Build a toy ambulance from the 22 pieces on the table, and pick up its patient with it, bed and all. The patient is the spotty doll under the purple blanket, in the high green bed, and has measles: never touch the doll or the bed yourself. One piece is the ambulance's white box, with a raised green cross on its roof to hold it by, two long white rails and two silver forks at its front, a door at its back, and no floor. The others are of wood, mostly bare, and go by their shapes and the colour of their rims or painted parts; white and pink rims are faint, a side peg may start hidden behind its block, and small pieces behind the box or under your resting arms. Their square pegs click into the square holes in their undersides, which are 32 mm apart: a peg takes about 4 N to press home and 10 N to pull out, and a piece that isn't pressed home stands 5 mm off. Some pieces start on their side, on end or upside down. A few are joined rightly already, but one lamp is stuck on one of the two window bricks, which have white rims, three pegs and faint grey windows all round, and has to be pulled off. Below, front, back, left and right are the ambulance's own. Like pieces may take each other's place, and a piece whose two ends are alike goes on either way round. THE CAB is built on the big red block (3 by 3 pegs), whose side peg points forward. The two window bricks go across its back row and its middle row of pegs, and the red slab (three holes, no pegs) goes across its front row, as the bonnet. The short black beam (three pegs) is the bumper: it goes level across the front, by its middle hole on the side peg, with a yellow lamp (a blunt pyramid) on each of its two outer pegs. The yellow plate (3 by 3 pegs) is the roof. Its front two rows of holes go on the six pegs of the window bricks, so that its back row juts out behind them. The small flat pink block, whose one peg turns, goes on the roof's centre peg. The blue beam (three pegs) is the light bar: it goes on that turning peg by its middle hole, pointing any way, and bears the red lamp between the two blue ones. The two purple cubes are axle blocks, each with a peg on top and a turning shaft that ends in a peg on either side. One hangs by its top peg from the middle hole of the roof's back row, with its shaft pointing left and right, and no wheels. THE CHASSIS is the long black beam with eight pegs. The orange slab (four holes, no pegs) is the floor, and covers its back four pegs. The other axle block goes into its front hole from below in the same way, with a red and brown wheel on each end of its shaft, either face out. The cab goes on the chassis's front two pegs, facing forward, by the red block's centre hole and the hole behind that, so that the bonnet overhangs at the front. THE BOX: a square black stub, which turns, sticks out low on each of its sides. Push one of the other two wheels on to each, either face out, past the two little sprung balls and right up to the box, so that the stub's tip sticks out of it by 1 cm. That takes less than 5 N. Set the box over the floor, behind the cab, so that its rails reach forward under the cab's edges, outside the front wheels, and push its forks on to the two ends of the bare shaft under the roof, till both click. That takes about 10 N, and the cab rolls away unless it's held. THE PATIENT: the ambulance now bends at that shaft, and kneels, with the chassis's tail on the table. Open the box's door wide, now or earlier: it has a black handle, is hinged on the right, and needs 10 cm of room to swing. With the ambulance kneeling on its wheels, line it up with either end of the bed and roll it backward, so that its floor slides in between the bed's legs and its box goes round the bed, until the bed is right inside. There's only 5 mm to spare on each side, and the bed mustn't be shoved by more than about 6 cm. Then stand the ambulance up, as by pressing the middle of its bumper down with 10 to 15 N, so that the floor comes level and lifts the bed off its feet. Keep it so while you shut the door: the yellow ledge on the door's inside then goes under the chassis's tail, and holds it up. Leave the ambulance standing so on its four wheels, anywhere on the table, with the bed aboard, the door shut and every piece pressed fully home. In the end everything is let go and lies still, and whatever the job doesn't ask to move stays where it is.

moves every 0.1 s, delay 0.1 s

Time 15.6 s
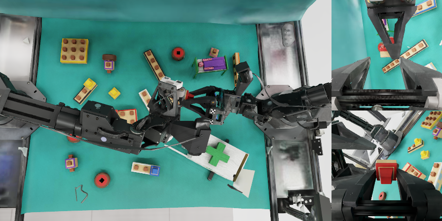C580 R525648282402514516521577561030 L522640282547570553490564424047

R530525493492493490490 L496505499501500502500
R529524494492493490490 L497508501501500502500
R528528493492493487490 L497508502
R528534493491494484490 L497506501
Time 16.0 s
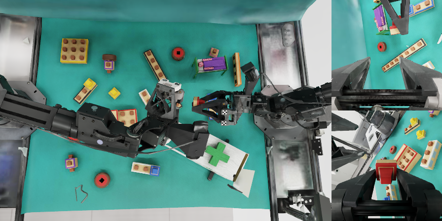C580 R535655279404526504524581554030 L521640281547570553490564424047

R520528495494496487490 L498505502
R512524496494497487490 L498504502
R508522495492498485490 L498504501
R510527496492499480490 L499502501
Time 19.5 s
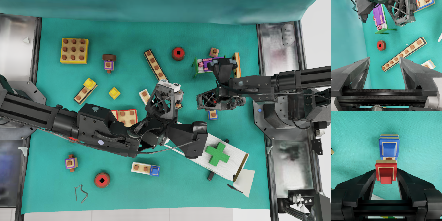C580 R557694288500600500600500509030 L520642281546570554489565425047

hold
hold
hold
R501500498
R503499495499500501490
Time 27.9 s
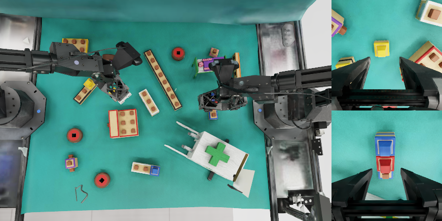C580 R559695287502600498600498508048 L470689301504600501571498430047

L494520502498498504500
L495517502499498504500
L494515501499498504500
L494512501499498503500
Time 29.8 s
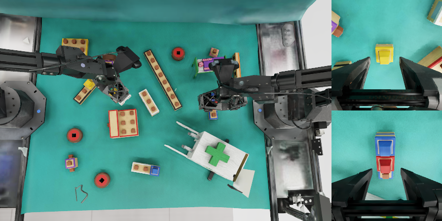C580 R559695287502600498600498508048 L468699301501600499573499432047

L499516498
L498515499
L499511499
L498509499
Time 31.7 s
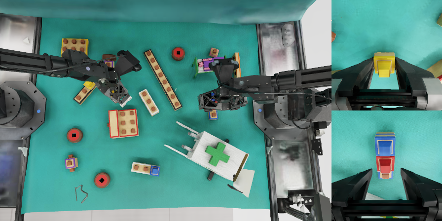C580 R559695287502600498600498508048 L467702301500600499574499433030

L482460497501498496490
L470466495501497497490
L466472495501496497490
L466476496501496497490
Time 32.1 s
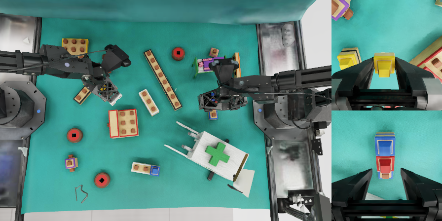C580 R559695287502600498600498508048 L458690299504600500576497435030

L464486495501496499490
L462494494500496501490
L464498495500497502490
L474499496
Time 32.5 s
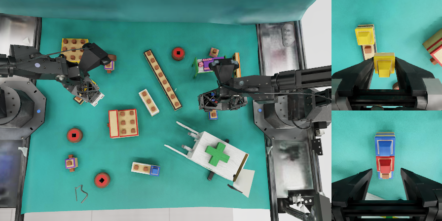C580 R559695287502600498600498508048 L446687297503600500578497438030

L481504498500498501490
L485509498
L487511499500498501490
L490509499
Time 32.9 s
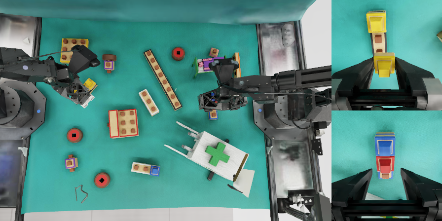C580 R559695287502600498600498508048 L439690296502600499579498439030

L492507499
L493506499500498501490
L495505499
L497506500
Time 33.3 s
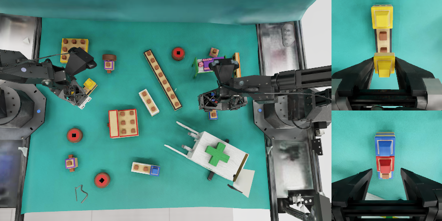C580 R559695287502600498600498508048 L437692295501600499580499440030

L499507501
L499508500
L499506501
L500504500
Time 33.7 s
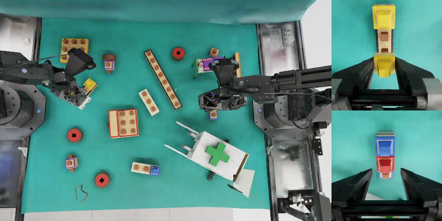C580 R559695287502600498600498508048 L436694295502600499580498440030

L500502500
L500502500
L500502501
L500502500
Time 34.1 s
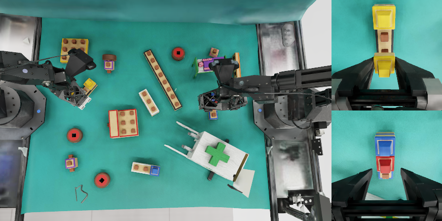C580 R559695287502600498600498508048 L436694295501600499580499440030

hold
hold
hold
hold
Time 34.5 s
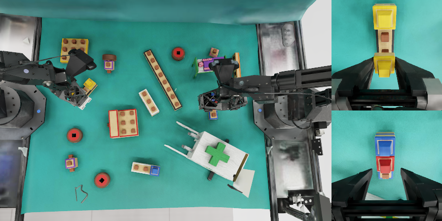C580 R559695287502600498600498508048 L436694295501600499580499440030

L501501500500501500490
L500504499
L501505500
L501505500
L501505500
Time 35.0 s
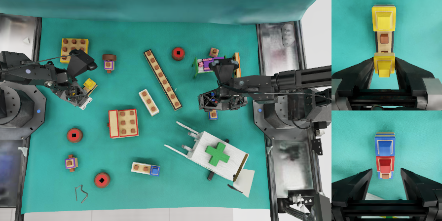C580 R559695287502600498600498508048 L437696296501600499580499440030

L500506499501501501490
L499504499
L498502500
L498501499
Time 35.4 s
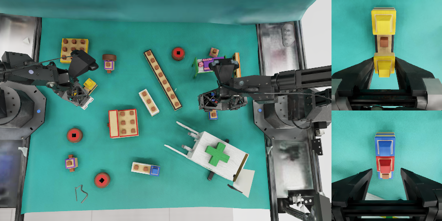C580 R559695287502600498600498508048 L437697296501600500580500441030

L498501498
L498501498
L499501499
L499501498
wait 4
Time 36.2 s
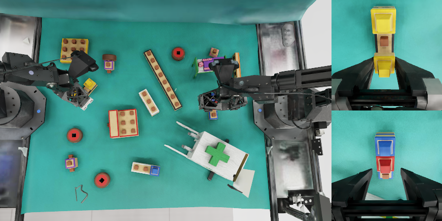C580 R559695287502600498600498508048 L436697296500600500580500440030

hold
L499501500
L498501499499500501490
L498502499
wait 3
L500501500
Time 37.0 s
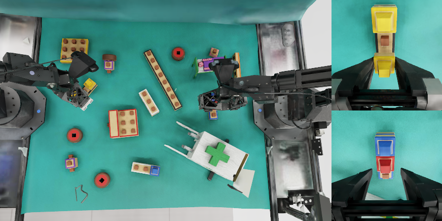C580 R559695287502600498600498508048 L436698295499600500580501440030

L499502500
L500502501
L500503500
L500503500
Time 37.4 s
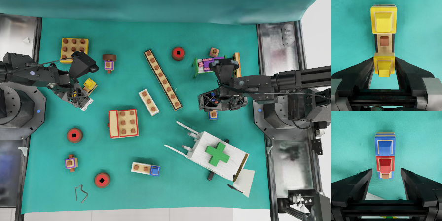C580 R559695287502600498600498508048 L436698295499600499580500440030

L500503501
L500504500
L499504500
L498504500
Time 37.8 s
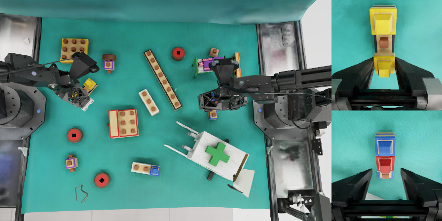C580 R559695287502600498600498508048 L436699295499600499580500440030

L498504500
L497505500
L496505499500499502490
L494505499
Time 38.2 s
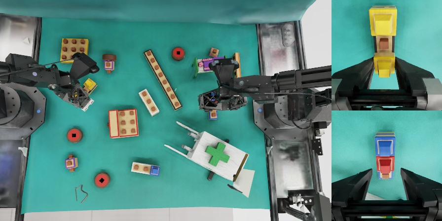C580 R559695287502600498600498508048 L436701295499600499580500440030

L494504499
L500500500500500500490
L500500500
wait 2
R491487498501498502500 L499501499500500500519
R484475496501495503500 L499501499500500500519
R483475496501495503500 L498501499500500501516
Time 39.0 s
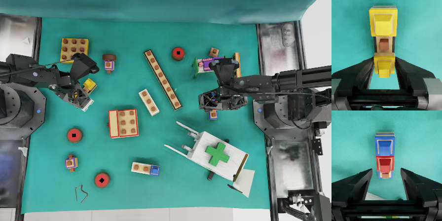C580 R558692287501600499600499509048 L436701295499600499580501440046

R475479491500490503500
R466482487500485502500
R472489488500487501500
R470490485500486501500 L503494501500499499500
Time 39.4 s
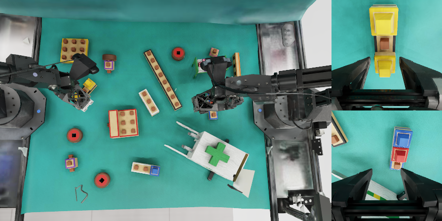C580 R550686284500600499598500521048 L435701295499600499580501440047

R466490483500484501500 L506488502
R469490483500485501500 L508487502500500497500
R468490481500484501500 L509481503501500496500
R466490478500482501500 L509476503501500497500
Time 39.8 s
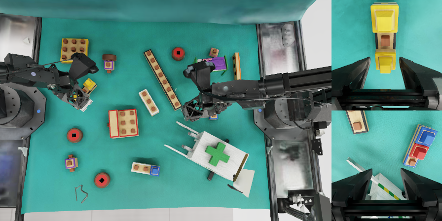C580 R541684280501600499593500537048 L435698295498600499580501440047

R470491480500485501500 L507478502
R470491477500484502500 L505488502
R467491474500482502500 L501496501500499499500
R471491477500485502500 L501498501
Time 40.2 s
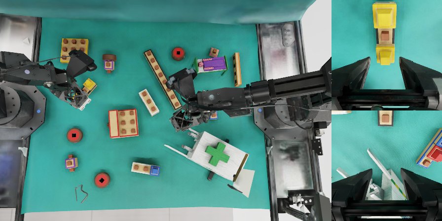C580 R532682273501600499584500555048 L435694295498600499580501439047

R471491474500484502500 L501498501
R470491471500482502500 L501498501
R474491474500485502500
R475492471500484502500
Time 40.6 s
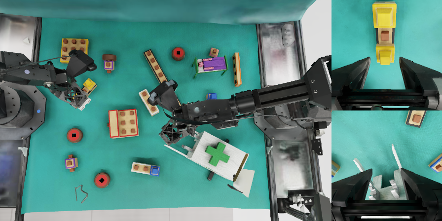C580 R524680265501600499572500569048 L435694295499600499580501440047

R472492469500483502500
R476492472500485502500
R478493469500484502500
R477492465499482503500
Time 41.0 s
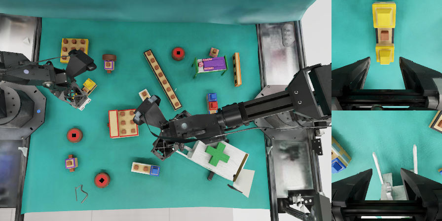C580 R517680256502600500559499581048 L436694295499600499580500440047

R480491469499485503500
R481492466499484503500
R480493463500482502500
R483493469499485502500
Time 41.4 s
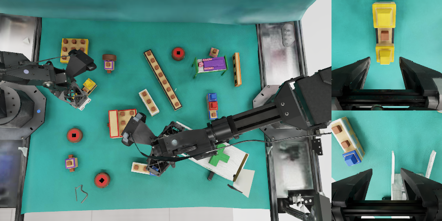C580 R511680246502600500542499591048 L436694295499600499580500440047

R485492464499484503500
R485493464499484503500
R487493468499486503500
R491499473499489503500
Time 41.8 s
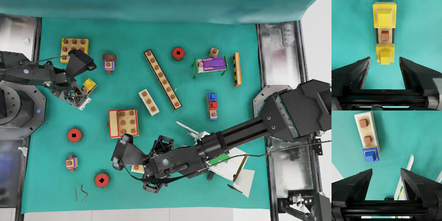C580 R508680236502600501526499597048 L435694295499600499580500440047

R492503479499491503500
R492505482499493503500
R493503483499493503500
R494500485499495503500
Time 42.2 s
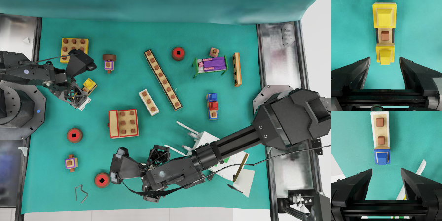C580 R507685232502600501518499598048 L435694295499600499580500440047

R495498489499496503500
R497497492499497502500
R498498494499498502500
R499498495
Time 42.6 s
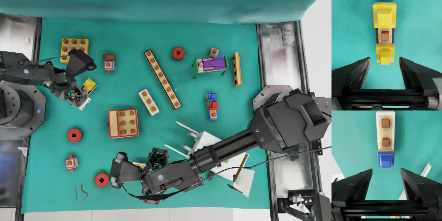C580 R507686231502600502516498599048 L435694295499600499580500440047

R500498494
R500499497
R500496496
R499496497
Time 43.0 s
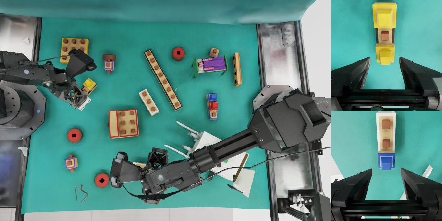C580 R507687231502600501516499599048 L435694295499600499580500440047

R499495496
R499495497
R499495496
R499495496
R499495496
R499495497
R500496497
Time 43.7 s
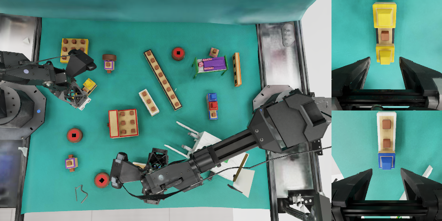C580 R507687230501600501516499599048 L435694295499600499580500440047

R499496498
R499496500
R498495500
R499496500
R500497500
R500496500
R500498500
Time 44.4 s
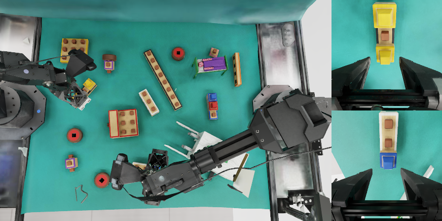C580 R507687230501600501515499599048 L435694295499600499580500440047

hold
hold
hold
R499505502499501499500 L507487502501500497500
R499509503499502500500 L512473505503501494500
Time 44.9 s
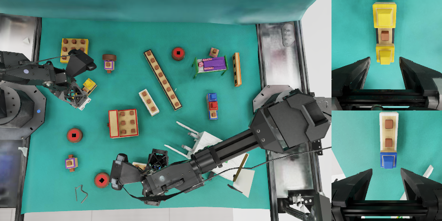C580 R506686230500600501515499599048 L436693295499600499580500440047

R499510504 L510477505503501495500
R500512505 L507483507504500492500
R501514505 L504487508506498489500
R501519505 L509484511508498484500
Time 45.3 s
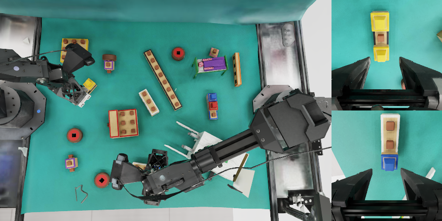C580 R506688230499600499515501599048 L440685297511599504580494440047

R501522505 L509484513508498482500
R501524505 L511483514509498481500
R502525505501501497500 L510483514509498481500
R502523505501501497500 L514485515509498481500
